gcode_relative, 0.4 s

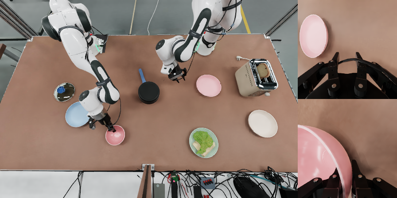R 735 -244 23, 45 27 -85, -73 -44 -52, 14. L 364 264 88, 22 52 -83, 20 -85 -48, 42. Camera 822 26 940, -33 -1 -94, 0 100 -1

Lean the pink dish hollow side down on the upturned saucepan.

T1 G91 G1 X0.0 Y0.0 Z0.0 A0.1 B0.0 C0.1 S0.0
T2 G91 G1 X8.4 Y47.8 Z-4.1 A1.5 B6.0 C-0.6 S37.4
